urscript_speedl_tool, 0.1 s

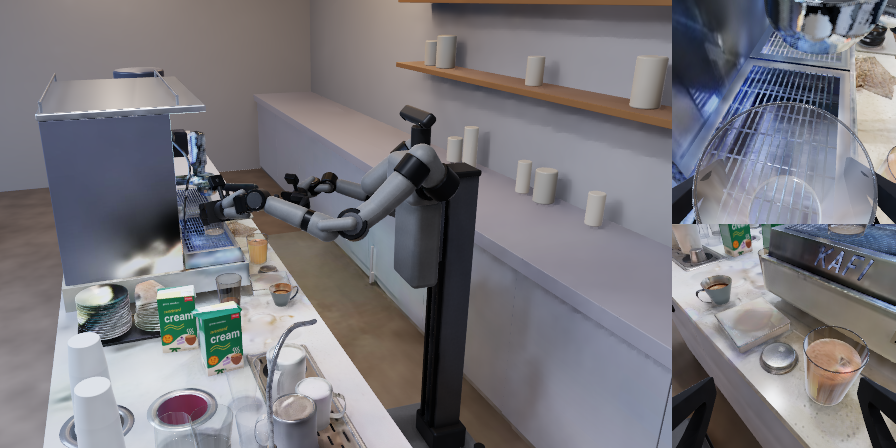R -181 714 2067, -37 28 -89, -92 1 39, 89. L -389 639 1840, -51 40 76, 83 0 56, 74. Base. Camera 873, 0 34 94, 100 0 0

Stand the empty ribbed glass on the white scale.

speedl(in_tool([0.020, 0.001, -0.020, -0.03, -0.01, -0.05]), a=5) # right
rq_move(1) # right
speedl(in_tool([-0.002, 0.000, -0.003, 0.00, 0.00, 0.00]), a=5) # left
rq_move(59) # left
set_base([0.000, 0.000, 0.00])
